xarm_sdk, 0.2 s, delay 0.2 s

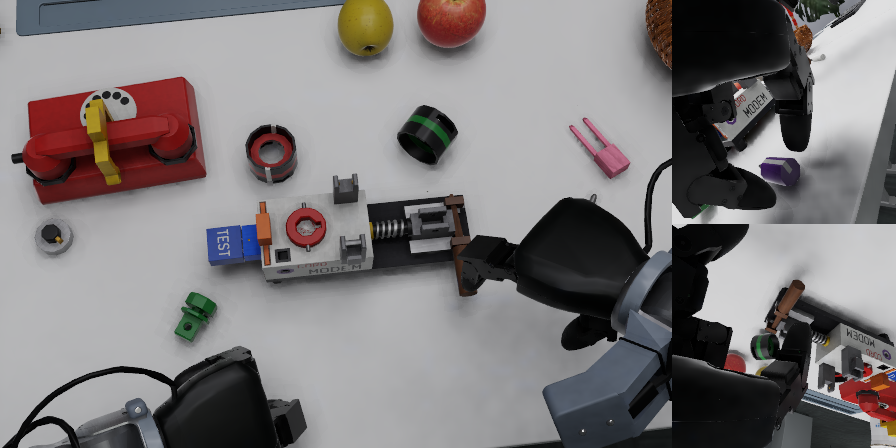R 208 -135 101, -4 14 -99, 57 82 9, 76, tips -1 36 130, -3 125 125, -41 42 60. L 151 107 19, 36 -2 -93, 5 100 -1, 33, tips 5 -63 120, 1 -109 126, -40 -49 61. Camera 54 30 776, 34 -3 -94, -8 -100 0
right.set_servo_cartesian([207.8, -135.5, 101.0, 174.5, -6.6, 145.9])
right.set_gripper_position(676)
right.move_thumb(-0.8, 36.5, 129.9)
right.move_index(-2.9, 125.2, 124.6)
right.move_middle(-40.9, 41.8, 59.8)
left.set_servo_cartesian([151.4, 106.9, 18.6, -179.5, 21.2, 177.5])
left.set_gripper_position(294)
left.move_thumb(4.6, -62.9, 119.5)
left.move_index(0.8, -109.4, 125.8)
left.move_middle(-39.6, -48.8, 60.6)

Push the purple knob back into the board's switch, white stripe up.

right.set_servo_cartesian([207.8, -135.5, 101.0, 174.6, -6.6, 145.9])
right.set_gripper_position(729)
right.move_thumb(-0.8, 36.7, 129.9)
right.move_index(-2.9, 125.1, 124.6)
left.set_servo_cartesian([153.6, 107.1, 11.5, -179.5, 21.3, 177.4])
left.set_gripper_position(349)
left.move_thumb(4.8, -63.5, 119.4)
left.move_middle(-39.6, -48.8, 60.5)
